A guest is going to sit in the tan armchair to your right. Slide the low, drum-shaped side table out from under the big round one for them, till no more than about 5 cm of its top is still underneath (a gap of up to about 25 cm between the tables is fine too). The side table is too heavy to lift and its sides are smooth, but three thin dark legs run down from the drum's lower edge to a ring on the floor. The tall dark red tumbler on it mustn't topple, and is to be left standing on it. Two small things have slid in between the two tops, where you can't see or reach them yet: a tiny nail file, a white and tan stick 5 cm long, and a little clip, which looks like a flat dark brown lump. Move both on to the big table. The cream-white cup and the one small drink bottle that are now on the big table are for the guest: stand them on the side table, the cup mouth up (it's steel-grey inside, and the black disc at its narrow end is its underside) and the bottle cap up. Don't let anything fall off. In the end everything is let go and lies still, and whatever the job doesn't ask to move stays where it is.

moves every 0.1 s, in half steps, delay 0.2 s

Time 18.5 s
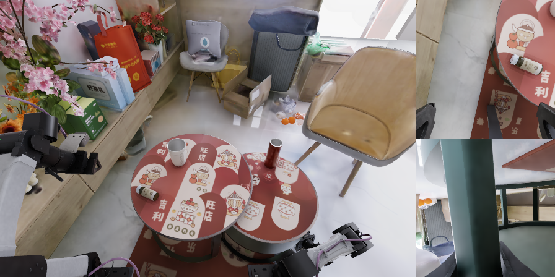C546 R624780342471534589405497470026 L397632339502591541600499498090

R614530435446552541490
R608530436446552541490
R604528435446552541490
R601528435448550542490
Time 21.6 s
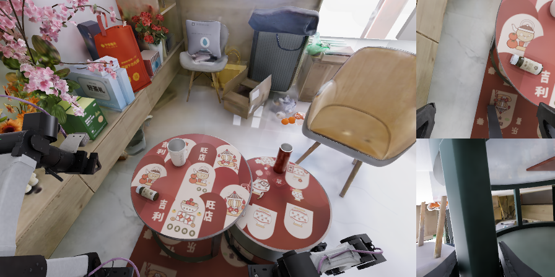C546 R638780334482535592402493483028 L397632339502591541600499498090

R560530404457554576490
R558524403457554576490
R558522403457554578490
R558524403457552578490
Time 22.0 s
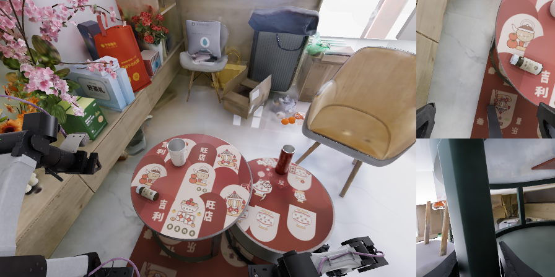C546 R640780332484535593401492486028 L397632339502591541600499498090

R558522403459552580490
R558524403459552580490
R556526402460552581490
R555528403463552581490
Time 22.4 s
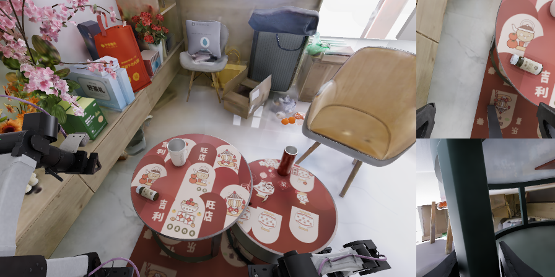C546 R643780329487535593401491489029 L397632339502591541600499498090

R552528403462552582490
R550530404463552581490
R547528404463552581490
R547526404463550581490
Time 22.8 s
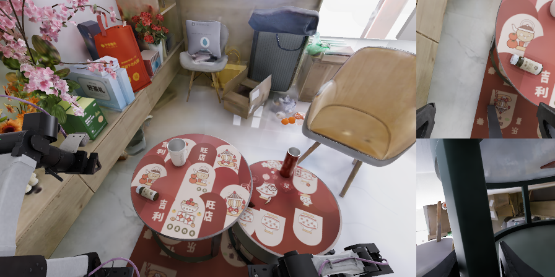C546 R646780327489534593401490492029 L397632339502591541600499498090

R547530404463550581490
R548532403465550582490
R549530401465552582490
R546530401465552582490
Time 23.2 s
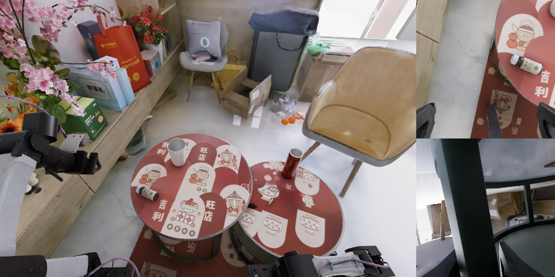C546 R648780325491533594401489494030 L397632339502591541600499498090

R545532400463550581490
R544534402464550579490
R546532401466550580490
R545528400466550580490
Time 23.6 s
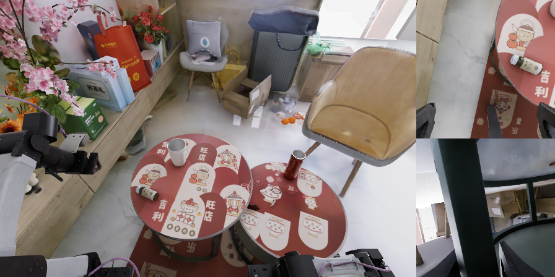C546 R651780323493533594401489497030 L397632339502591541600499498090

R546526398466550580490
R547524397464550579490
R547526397466550580490
R550522397467550579490
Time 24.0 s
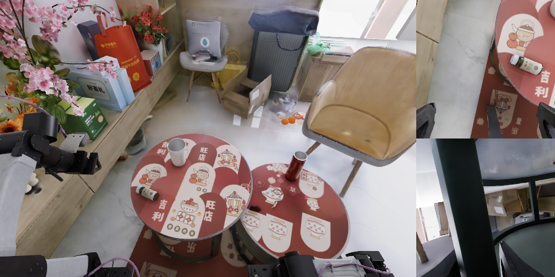C546 R653780322495532595401488499030 L397632339502591541600499498090

R550518397467550579490
R552522395467550579490
R553524396468550577490
R553526396468550577490
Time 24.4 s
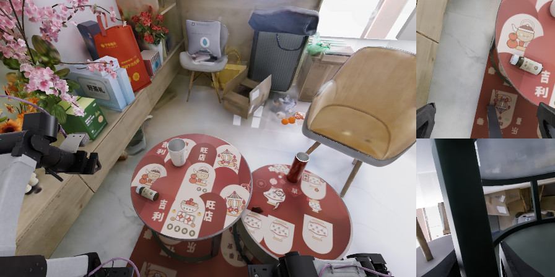C546 R654780320497532595401488501030 L397632339502591541600499498090

R554524395468550577490
R554526395468550577490
R554530395470550576490
R554532395470550576490
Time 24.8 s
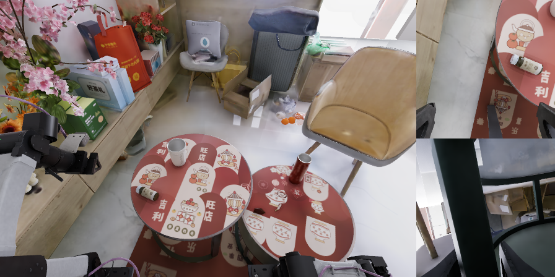C546 R657780318499532595401487503030 L397632339502591541600499498090

R553530393470550576490
R551532392470548576490
R551536392470548576490
R550532391469548573490
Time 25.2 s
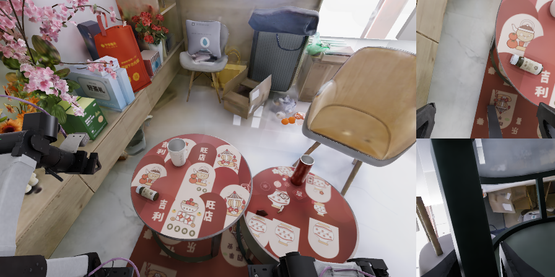C546 R659780316501530595401487505030 L397632339502591541600499498090

R547526391469548573490
R542524390468548572490
R544528392468546572490
R543526396469546573490
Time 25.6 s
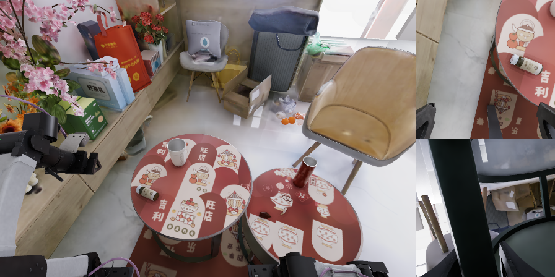C546 R662780314503530595401486507031 L397632339502591541600499498090

R547524391469546570490
R549522388469548570490
R548524390471548571490
R546524393471546571490
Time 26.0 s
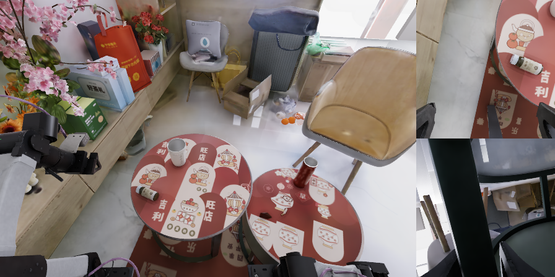C546 R663780313504530595401486508031 L397632339502591541600499498090

R545522397471546571490
R543520399471544571490
R541520402472544570490
R500500500500500500490
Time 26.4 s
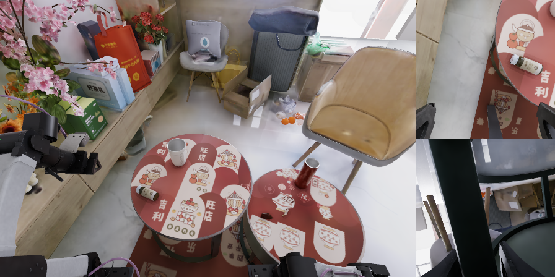C546 R663780312505530595401486510031 L397632339502591541600499498090

hold
R502500494
R501502493497504510473
R501502493497506516473
R501502493496506517474
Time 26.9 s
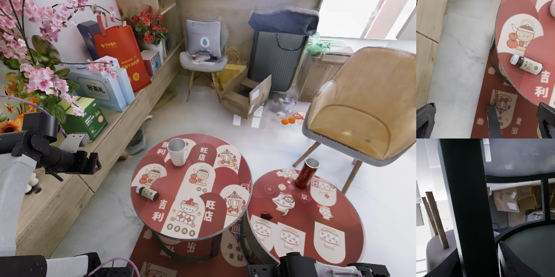C546 R664780312506529595401493508027 L397632339502591541600499498090

R501502493496506520490
R501502493495506522490
R501502493497506523490
R501502493497506523490
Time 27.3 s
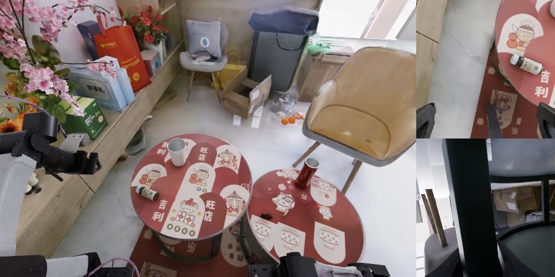C546 R664780312506529596400495508026 L397632339502591541600499498090

R501502493495506522490
R501502493495506522490
R501502493497506523537
R501502493497506523537
R501502493496506520531
R506502492495502509500
R509500492
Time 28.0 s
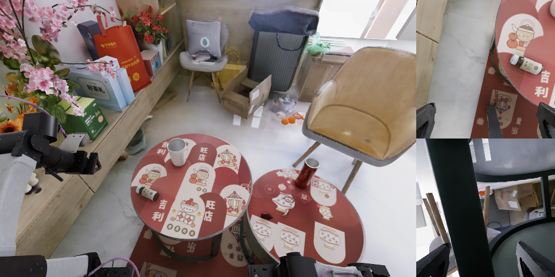C546 R662780312505529596402484510062 L397632339502591541600499498090

R511500493497500495500
R505500497498500493500
R501500498498500493500
R500500500499498494500
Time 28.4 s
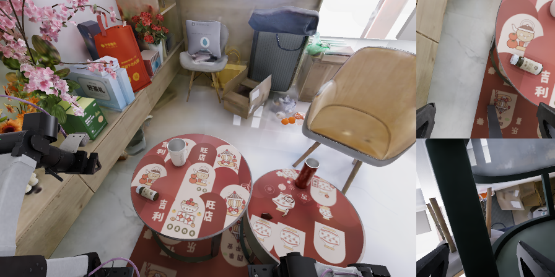C546 R664780311505531595402482511062 L397632339502591541600499498090

R504498501501498493500
R510494500499498492500
R506496502
hold
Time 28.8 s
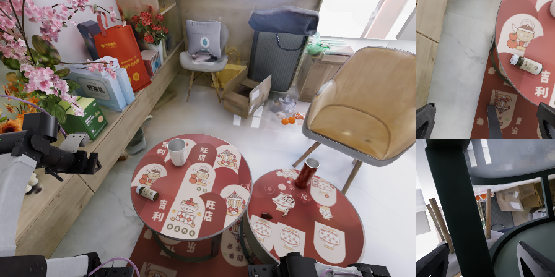C546 R663780311505531595402484511062 L397632339502591541600499498090

hold
hold
hold
R503496500
R504496501
